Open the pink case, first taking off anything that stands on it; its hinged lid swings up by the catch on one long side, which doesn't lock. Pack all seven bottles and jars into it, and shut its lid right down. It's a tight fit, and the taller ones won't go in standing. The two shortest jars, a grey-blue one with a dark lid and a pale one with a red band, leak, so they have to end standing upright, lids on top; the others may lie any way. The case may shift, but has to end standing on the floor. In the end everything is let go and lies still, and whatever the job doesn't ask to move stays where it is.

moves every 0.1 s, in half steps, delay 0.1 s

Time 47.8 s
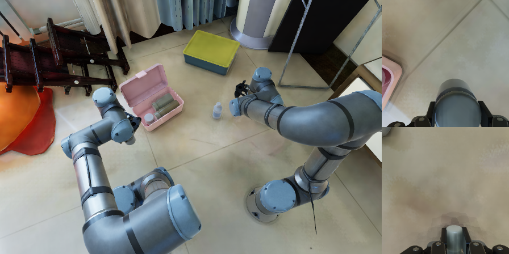C563 R574766410500600500552500586020 L423733364500600500461500408053

L553466699
L554476711
L553490701500498500490
L549500688
L539522646
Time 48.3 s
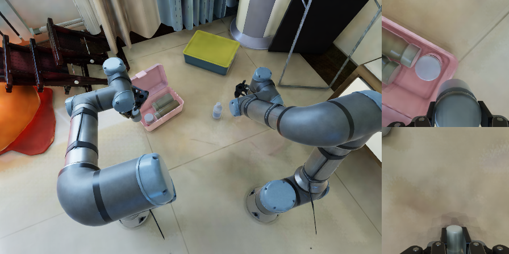C563 R574766410500600500552500586020 L430728394500600499461499408053

L531540610
L519550569
L512552541
L507540520
L504528510
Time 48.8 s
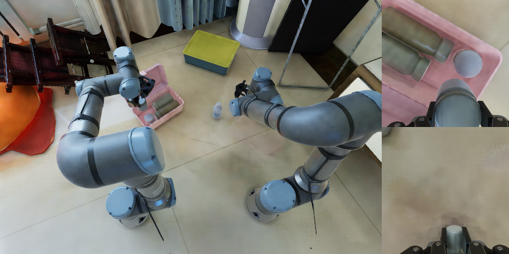C563 R574766410500600500552500586020 L434733407500600500462500408053

L502518502
L502512500
L500508500
L500506500
L500506500
